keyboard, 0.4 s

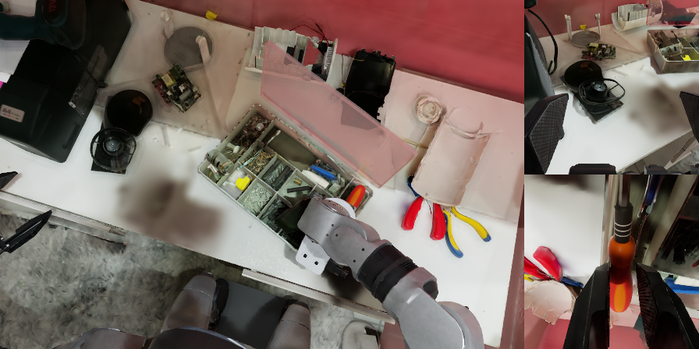R 140 696 100, 33 93 18, -82 18 55, 17. L -352 597 119, 67 28 69, 72 -2 -69, 82. Camera 760, 0 97 25, 100 0 0

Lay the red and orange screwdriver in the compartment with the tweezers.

R> a1 f22 w1 x17
